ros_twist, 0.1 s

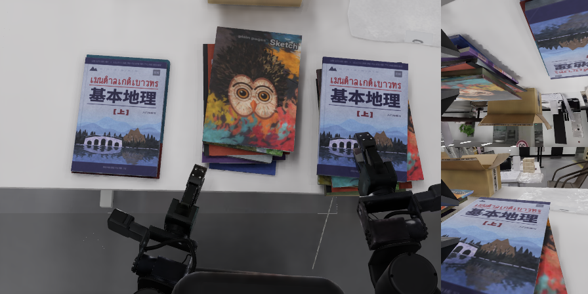R 400 -230 106, 85 18 -50, -49 -11 -87, 37. L 313 93 77, 92 -23 -32, 31 -11 95, 36. Camera 138 31 1152, 22 2 -98, 9 -100 0

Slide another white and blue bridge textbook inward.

right_twist: {linear: {x: -0.013, y: -0.100, z: -0.013}, angular: {x: 0.00, y: 0.00, z: 0.00}}
right_gripper: {position: 0.037}
left_twist: {linear: {x: 0.033, y: -0.169, z: 0.032}, angular: {x: 0.05, y: 0.12, z: -0.25}}
left_gripper: {position: 0.037}
